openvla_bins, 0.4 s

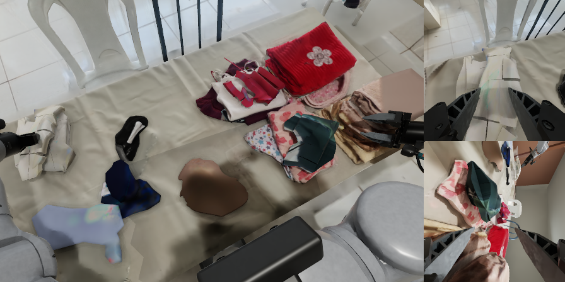R 459 -44 716, -81 -20 55, -38 -54 -76, 74. L -579 -6 767, -10 -20 98, 98 -17 7, 50. Camera 824, 0 -39 -92

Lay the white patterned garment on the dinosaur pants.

128 128 128 128 128 128 229 142 132 99 127 129 132 154
